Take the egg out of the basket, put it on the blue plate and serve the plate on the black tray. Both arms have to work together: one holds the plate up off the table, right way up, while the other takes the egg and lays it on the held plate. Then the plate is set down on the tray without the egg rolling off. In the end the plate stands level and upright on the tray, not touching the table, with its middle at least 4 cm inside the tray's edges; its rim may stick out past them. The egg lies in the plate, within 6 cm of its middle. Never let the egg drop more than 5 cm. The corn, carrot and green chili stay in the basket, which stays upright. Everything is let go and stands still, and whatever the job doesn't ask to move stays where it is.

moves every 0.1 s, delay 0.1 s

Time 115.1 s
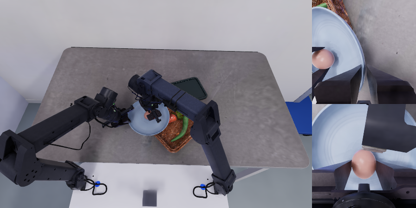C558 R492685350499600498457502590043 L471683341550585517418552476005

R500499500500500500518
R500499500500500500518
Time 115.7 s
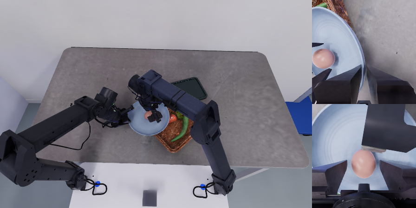C558 R492685350499600498457501590060 L471683341550585517418552476005

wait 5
R500496500
R500491500
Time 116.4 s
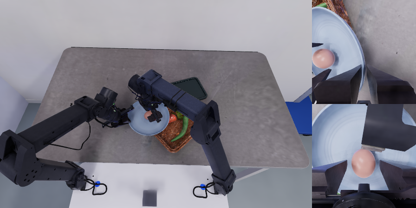C558 R492684350499600498457501590060 L471683341550585517418552476005

R503484499500500502500
R506479497500500502500
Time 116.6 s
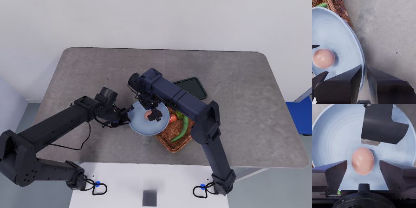C558 R492682350498600499457500590060 L471683341550585517418552476005

R514475495501500504500
R521473492501500506500
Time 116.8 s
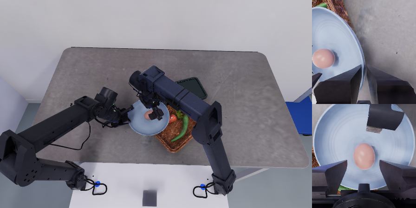C558 R493679350498600499457500590060 L471683341550585517418552476005

R531479489501500507500 L500500505
R535486488502499507500 L501500510
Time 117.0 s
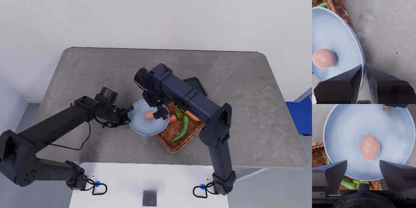C558 R498672348494600501457497590060 L471684341550585517418552476005

R540494487502499508500 L502499522
R542498487502499509500 L504498531
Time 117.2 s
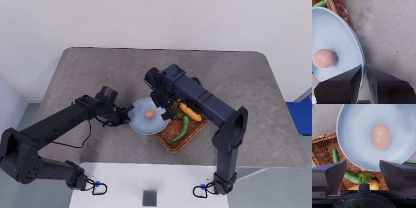C558 R504670346491600502458495591060 L471684342549585516418552476005

R546500487502499509500 L505499540
R546500486503498509500 L506500545
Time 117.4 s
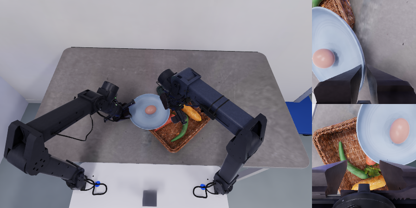C558 R515669342485599503459491591060 L472684349550585517418552475005

R547500485503498508500 L508500550501501499496
R546499485503498507500 L509500552
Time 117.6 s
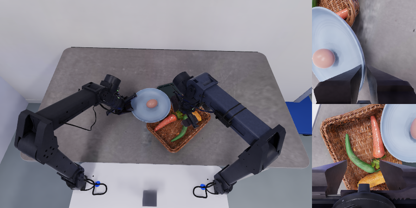C558 R525669339481598504460488591060 L474684359550585517419553476005

R544499486502498505500 L511503553
R542500486501498503500 L512506553
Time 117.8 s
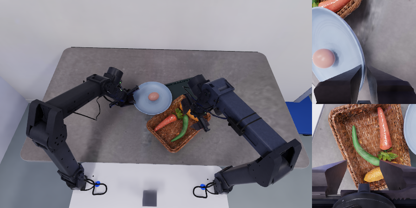C558 R535669336477597506461485591060 L476683369550584518419553476005

R537501487500497502500 L514511549
R532501487500497502500 L516515545
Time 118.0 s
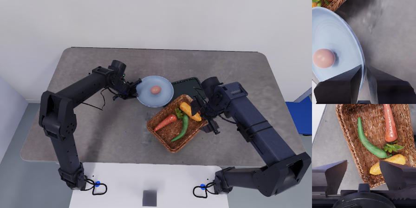C558 R543669333476597507461484591060 L479685380550584518419554476005

R523500491501497502500 L518519538
R516500493 L520522533
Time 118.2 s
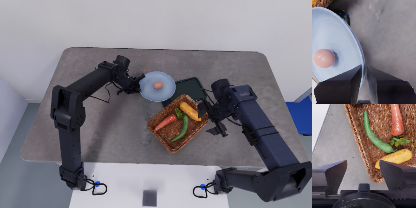C558 R549669331476597507461484590060 L482687389550584518419554476005

R507500497 L521524523
R501500498 L522525517498501499496
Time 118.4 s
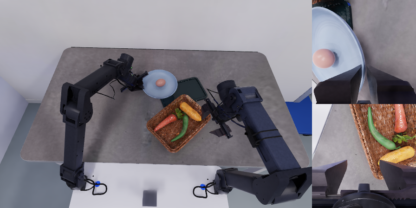C558 R552669330475597507460483590060 L486691395551584518419554477005

L520524507
L518523501
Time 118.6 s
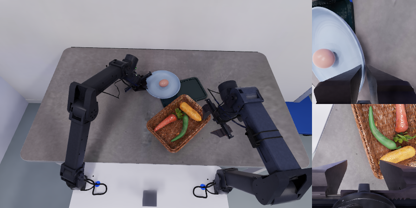C558 R552669329475597507459483590060 L490695397551584517419554477005

L514520496
L510521493
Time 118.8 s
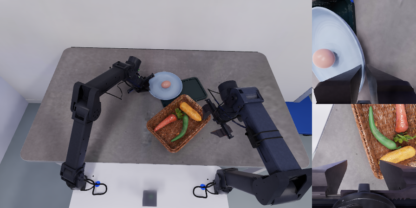C558 R552669329475597507459483590060 L493698397552584517419554477005

L505518494
L503512498
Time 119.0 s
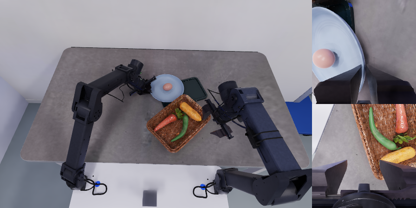C558 R552669329474596507459483590060 L495702395552584516419554477005

L501506502
L499505501
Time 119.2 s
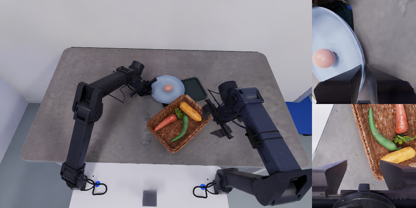C558 R552669329474596507459483590060 L496702394552584516419555477005

L499506500
L499506499
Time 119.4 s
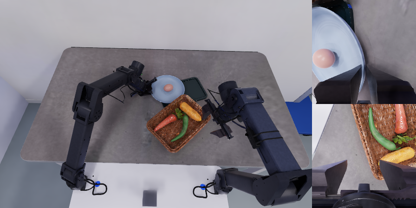C558 R552669329474596507459482590060 L496702395552584517420555477005

L499505500
L499505500
L499505500
L499504500
L499504500
L499504499
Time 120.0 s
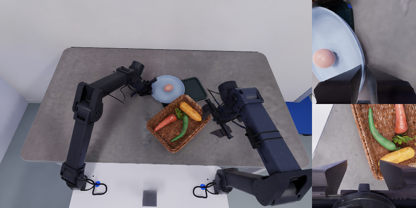C558 R552669329474596507459482589060 L496703395553583517420555477005

L498503499
L498503499
L498503499
L498503499
L498503499
L498503499
L499502499
L499502499
L498502499
L498502499
L498502499
L499502500
L499502499500499501520
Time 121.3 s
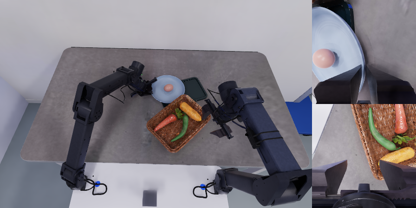C558 R552669329474596507459482589060 L496703395553583516420555477005

L498502499500499501520
L500500500500500500515
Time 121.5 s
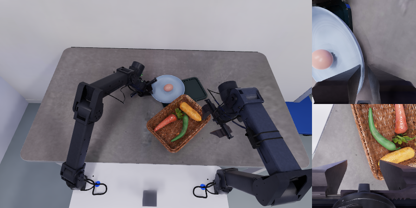C558 R552669329474596507459482589060 L496704394551584516419553477015

L502494502
L503494502
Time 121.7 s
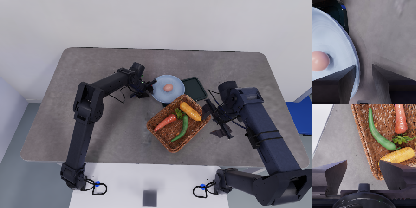C558 R552669329474596507459482589060 L495705394550585516418553476024

L502495502
L503495502
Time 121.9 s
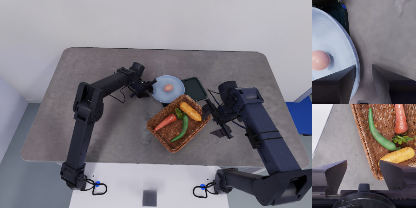C558 R552669329474596507459482589060 L495705394550585516418553476024

L499490500
L496486498
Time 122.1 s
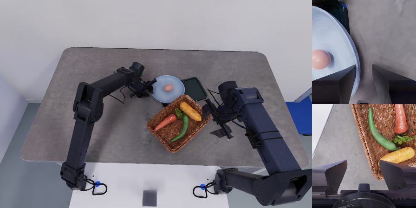C558 R552669329474596507459482589060 L495704394550585516419553476024

L489476496
L485469494
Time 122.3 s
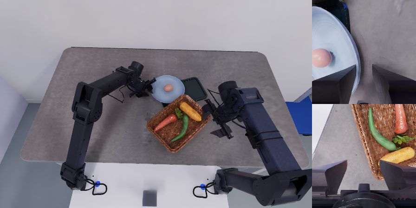C558 R552669329474596507459482589060 L494702394551585516419553476024

L482466493
L482467492
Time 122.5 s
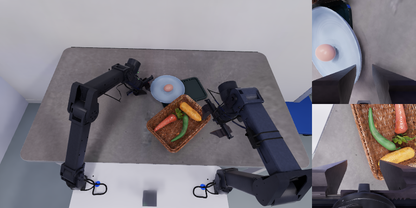C558 R552669329474596507459482589060 L490696394551584517419554476024

L486475492
L491480493
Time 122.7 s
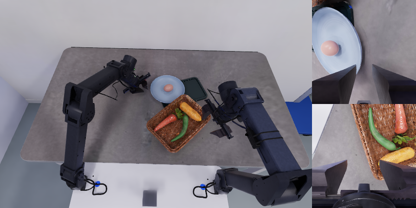C558 R552669329474596507459482589060 L488692393551584517419554476024

L497489495
L500494497
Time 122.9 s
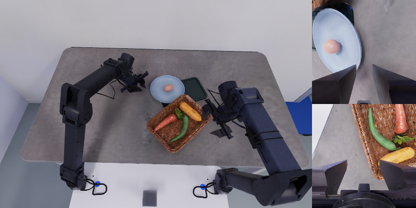C558 R552669329474596507459482589060 L485688392551585517419553476024

L501496499
L501496500
